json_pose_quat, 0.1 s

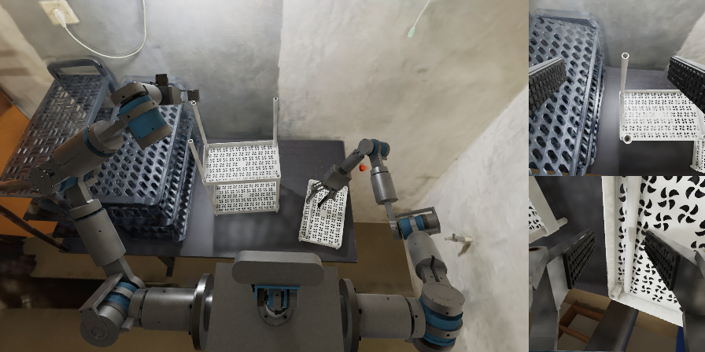R 505 -167 92, -20 43 -88, -18 -90 -40, 49. L 536 288 676, 70 7 -71, 10 -100 0, 91. Camera -105 6 1318, 52 3 -86, 3 -100 -2
{"right": {"position": [0.505, -0.167, 0.092], "rotation": [0.213, -0.968, 0.065, 0.120], "gripper": 0.049}, "left": {"position": [0.536, 0.288, 0.676], "rotation": [0.020, -0.925, -0.045, -0.377], "gripper": 0.091}}

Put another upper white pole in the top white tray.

{"right": {"position": [0.511, -0.165, 0.095], "rotation": [0.221, -0.968, 0.056, 0.109], "gripper": 0.051}, "left": {"gripper": 0.093}}
